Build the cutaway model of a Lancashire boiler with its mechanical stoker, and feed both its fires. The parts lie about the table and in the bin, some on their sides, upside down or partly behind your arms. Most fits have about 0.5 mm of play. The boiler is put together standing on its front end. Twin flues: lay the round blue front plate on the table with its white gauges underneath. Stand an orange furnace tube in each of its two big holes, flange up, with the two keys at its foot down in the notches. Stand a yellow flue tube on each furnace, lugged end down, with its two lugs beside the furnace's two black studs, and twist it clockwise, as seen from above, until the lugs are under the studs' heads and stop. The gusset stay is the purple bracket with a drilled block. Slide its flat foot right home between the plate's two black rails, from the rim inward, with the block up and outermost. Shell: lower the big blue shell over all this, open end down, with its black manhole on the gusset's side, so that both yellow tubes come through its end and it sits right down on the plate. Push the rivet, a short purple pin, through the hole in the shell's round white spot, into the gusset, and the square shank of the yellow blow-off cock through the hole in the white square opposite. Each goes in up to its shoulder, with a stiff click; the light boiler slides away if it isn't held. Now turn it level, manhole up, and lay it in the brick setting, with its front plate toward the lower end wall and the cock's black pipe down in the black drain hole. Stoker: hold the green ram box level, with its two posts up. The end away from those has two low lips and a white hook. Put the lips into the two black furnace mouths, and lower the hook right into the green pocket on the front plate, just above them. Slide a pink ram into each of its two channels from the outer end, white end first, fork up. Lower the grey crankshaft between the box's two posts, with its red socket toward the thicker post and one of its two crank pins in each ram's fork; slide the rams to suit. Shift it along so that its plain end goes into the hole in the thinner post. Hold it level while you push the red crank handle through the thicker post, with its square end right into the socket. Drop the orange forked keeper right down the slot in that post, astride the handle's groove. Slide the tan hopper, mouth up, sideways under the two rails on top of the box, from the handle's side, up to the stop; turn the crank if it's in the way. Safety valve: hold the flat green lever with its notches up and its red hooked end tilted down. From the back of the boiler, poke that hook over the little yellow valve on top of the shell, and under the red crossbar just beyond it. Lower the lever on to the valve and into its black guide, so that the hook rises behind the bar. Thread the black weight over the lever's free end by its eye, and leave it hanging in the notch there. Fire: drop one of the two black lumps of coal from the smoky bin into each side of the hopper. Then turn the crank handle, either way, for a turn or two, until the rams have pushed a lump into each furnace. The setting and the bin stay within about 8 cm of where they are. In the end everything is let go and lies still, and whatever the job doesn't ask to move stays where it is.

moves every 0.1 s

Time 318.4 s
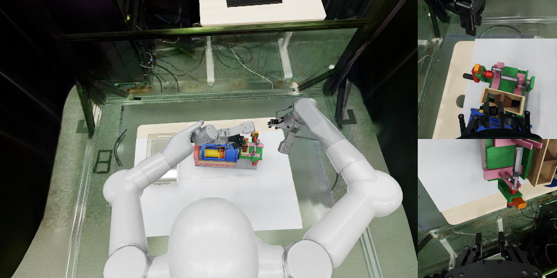C564 R572757382478593528404474509025e610679288 L537758367564571529523518404012e432706299

L522516518501497498490
L509520509
L504521502
L500513500
